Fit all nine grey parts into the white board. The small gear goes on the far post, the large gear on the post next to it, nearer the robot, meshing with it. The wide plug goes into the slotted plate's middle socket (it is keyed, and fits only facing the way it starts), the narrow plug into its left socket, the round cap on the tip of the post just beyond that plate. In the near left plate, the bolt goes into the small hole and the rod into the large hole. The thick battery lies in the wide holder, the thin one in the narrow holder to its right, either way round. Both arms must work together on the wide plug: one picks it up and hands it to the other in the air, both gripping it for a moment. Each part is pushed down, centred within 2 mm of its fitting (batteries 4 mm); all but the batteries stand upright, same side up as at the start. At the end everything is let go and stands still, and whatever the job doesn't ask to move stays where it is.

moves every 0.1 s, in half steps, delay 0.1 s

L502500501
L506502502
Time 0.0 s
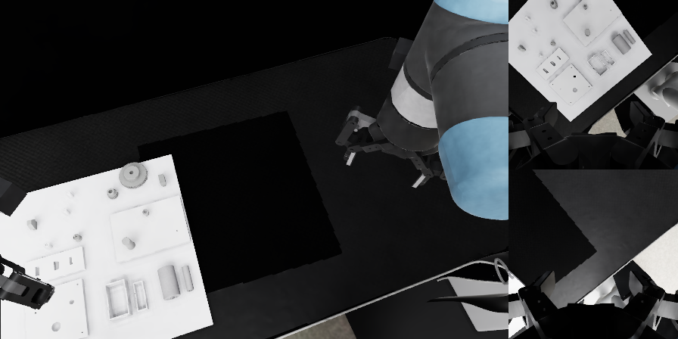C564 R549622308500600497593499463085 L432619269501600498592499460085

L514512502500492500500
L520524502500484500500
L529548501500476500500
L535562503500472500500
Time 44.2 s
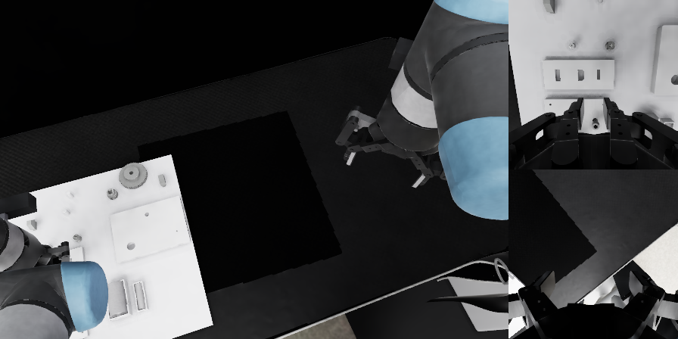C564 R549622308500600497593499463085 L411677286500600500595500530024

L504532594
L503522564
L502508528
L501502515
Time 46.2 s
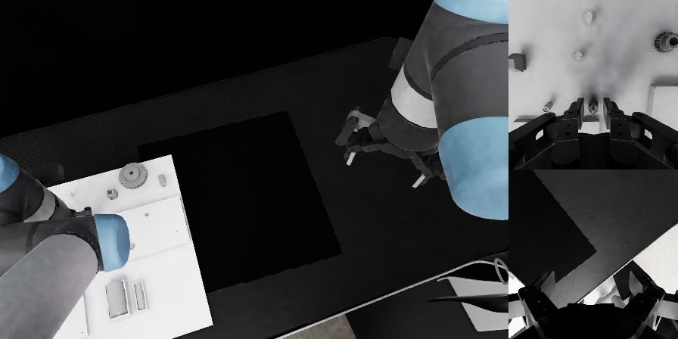C564 R549622308500600497593499463085 L412689303500600500595500530024

hold
hold
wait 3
L500500500500500500476
L499500502500500500476
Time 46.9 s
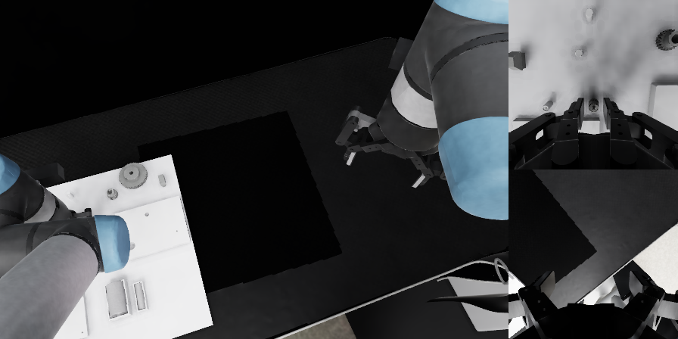C564 R549622308500600497593499463085 L412690303500600500595500530024

L499500502500500500476
L500500500500500500489
L500500500500500500489
L500500500500500500489
L500482500
L500466500
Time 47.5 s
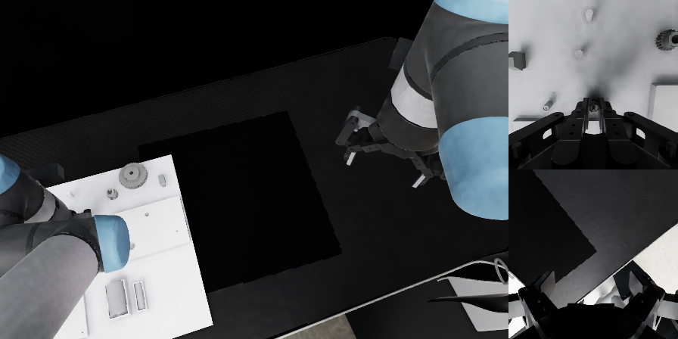C564 R549622308500600497593499463085 L412689303500600500595500530011

L486448498
L475444494
L450462486
L435486481
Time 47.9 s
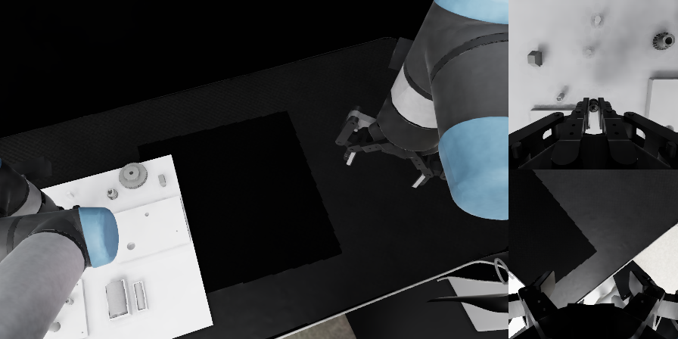C564 R549622308500600497593499463085 L409682302500600499595500530011

L436510482
L451520489
L477520495
L490518499
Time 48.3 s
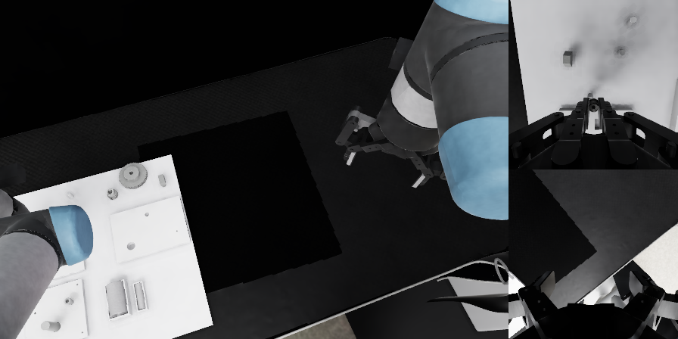C564 R549622308500600497593499463085 L399683299500600500595500530011

L500508500
L500506500
hold
hold
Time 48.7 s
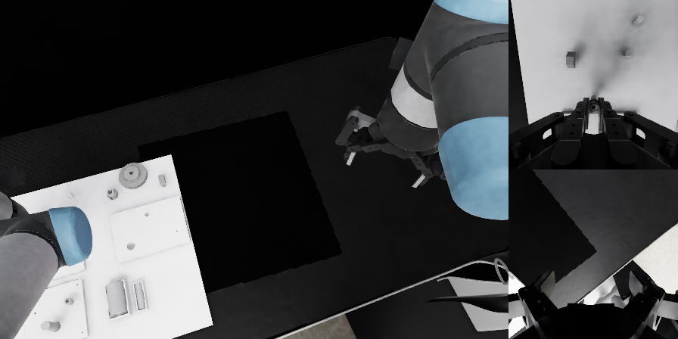C564 R549622308500600497593499463085 L398684298500600500595500530011

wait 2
L503504499
L502504501
L500506500
L500504500
L500504500
L500504500
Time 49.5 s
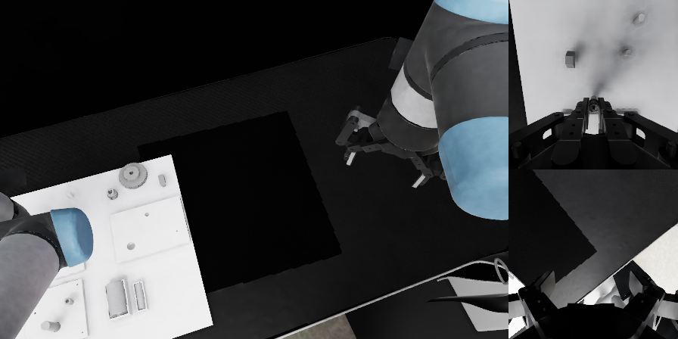C564 R549622308500600497593499463085 L398685298500600500595500530011

L500504500
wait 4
L502500501
L501498503
L501500503
hold
L499502502
hold
hold
hold
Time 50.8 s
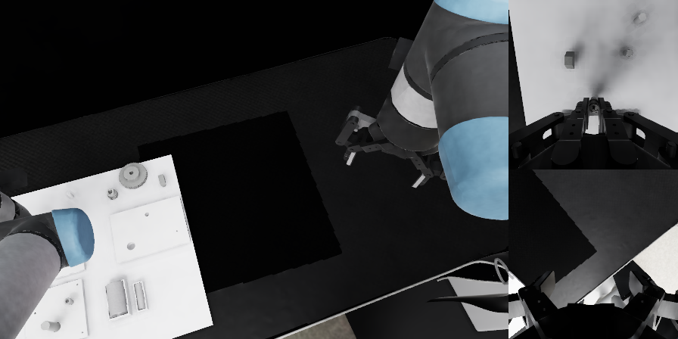C564 R549622308500600497593499463085 L398686299500600500595500530011

hold
hold
L500500500
L500502500
hold
L500504500
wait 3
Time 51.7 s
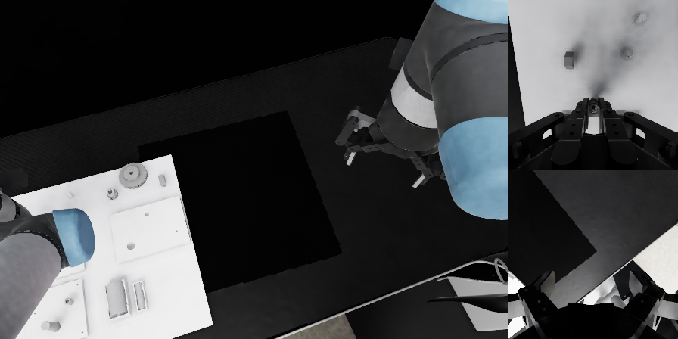C564 R549622308500600497593499463085 L398687299500600500595500530011

hold
L500500500500500500514
L500500500500500500510
L500500500500500500510
hold
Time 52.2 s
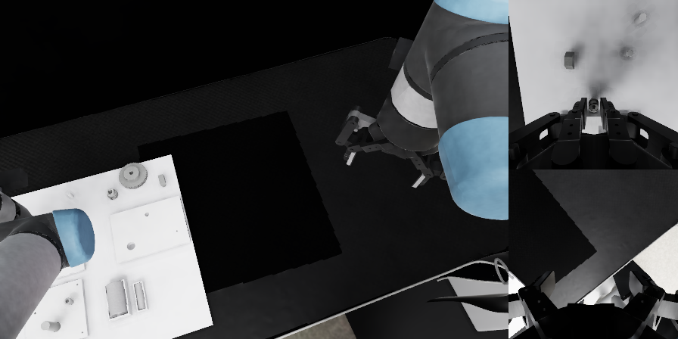C564 R549622308500600497593499463085 L398687299500600500595500530017

L500484500
L500468500
L500456500
L500454500
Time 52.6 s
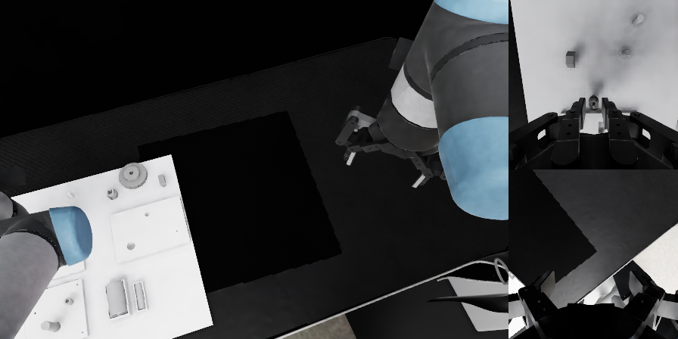C564 R549622308500600497593499463085 L398684298501600499595500530021

L509468511502508501500
L518482523502516501500
L544496552502546501500
L564500571500570500500
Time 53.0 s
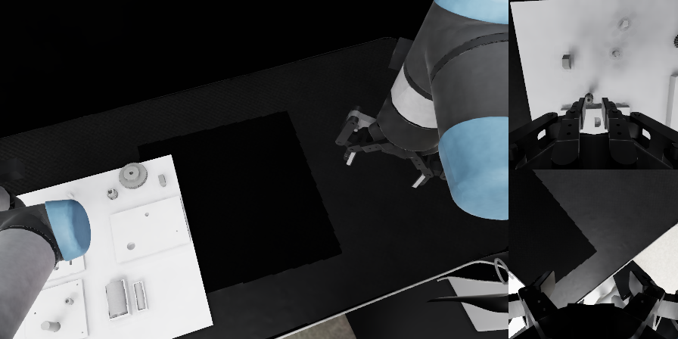C564 R549622308500600497593499463085 L400679301500600500597500523021

L584506592500594500506
L589512595500600500506
L587516595500596500508
L582518587500590500500
